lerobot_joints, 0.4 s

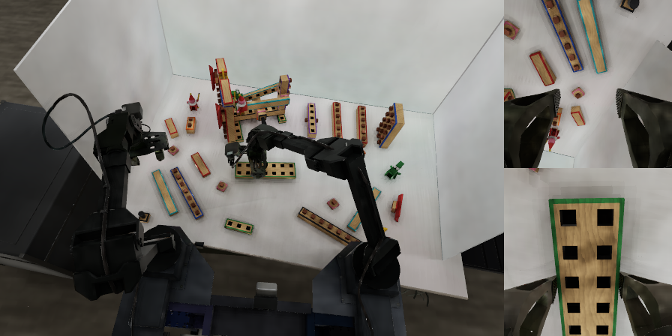R joints 42 40 -6 1 55 -52, 352 43 36, -1 1 -100, 100 6 -1, 63. L joints 16 -29 39 -1 70 -1, 230 352 261, 16 4 -99, -29 96 -1, 55. Camera -197 31 996, 50 3 -87, 7 -100 1
{"right_j1.pos": 41.6, "right_j2.pos": 39.9, "right_j3.pos": -5.9, "right_j4.pos": 1.0, "right_j5.pos": 55.3, "right_j6.pos": -52.4, "right_grip.pos": 93, "left_j1.pos": 15.7, "left_j2.pos": -28.8, "left_j3.pos": 39.0, "left_j4.pos": -1.1, "left_j5.pos": 70.3, "left_j6.pos": -1.4, "left_grip.pos": 81}

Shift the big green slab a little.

{"right_j1.pos": 42.3, "right_j2.pos": 41.3, "right_j3.pos": -4.8, "right_j4.pos": -0.5, "right_j5.pos": 53.5, "right_j6.pos": -52.1, "right_grip.pos": 34, "left_j1.pos": 15.7, "left_j2.pos": -28.8, "left_j3.pos": 39.0, "left_j4.pos": -1.1, "left_j5.pos": 70.3, "left_j6.pos": -1.4, "left_grip.pos": 81}
